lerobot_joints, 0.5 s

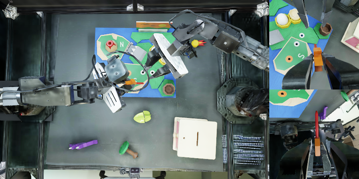R joints -35 0 8 48 74 112, 92 -48 257, -48 54 -69, -85 -47 22, 23. L joints 2 -8 15 16 39 -40, 58 14 259, 19 -69 -70, -85 -47 22, 11. Camera 6 -14 861, 5 2 -100, 0 -100 -2
{"right_j1.pos": -34.9, "right_j2.pos": -0.2, "right_j3.pos": 7.8, "right_j4.pos": 47.5, "right_j5.pos": 74.0, "right_j6.pos": 111.6, "right_grip.pos": 39, "left_j1.pos": 2.3, "left_j2.pos": -8.4, "left_j3.pos": 15.1, "left_j4.pos": 15.7, "left_j5.pos": 39.2, "left_j6.pos": -39.9, "left_grip.pos": 18}

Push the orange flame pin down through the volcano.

{"right_j1.pos": -35.1, "right_j2.pos": -0.5, "right_j3.pos": 7.7, "right_j4.pos": 47.6, "right_j5.pos": 73.6, "right_j6.pos": 109.9, "right_grip.pos": 39, "left_j1.pos": 2.6, "left_j2.pos": -8.4, "left_j3.pos": 12.4, "left_j4.pos": 15.0, "left_j5.pos": 42.3, "left_j6.pos": -39.0, "left_grip.pos": 0}
